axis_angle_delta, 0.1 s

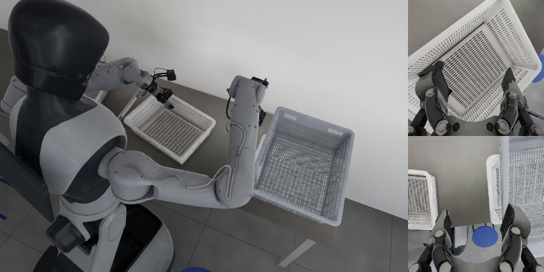R 516 -357 344, 40 1 -92, 11 -99 3, 86. L 477 52 196, 31 -56 -77, -61 -74 29, 87. Camera -165 -615 1215, 46 34 -82, 59 -81 0

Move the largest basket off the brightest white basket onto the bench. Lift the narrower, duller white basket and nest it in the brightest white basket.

right position: -2.4 -4.0 0.1; rotation: -0.89 -0.36 0.27 12.9; gripper: 8.5
left position: -3.5 -0.7 0.2; rotation: 0.53 -0.46 -0.72 12.7; gripper: 8.6
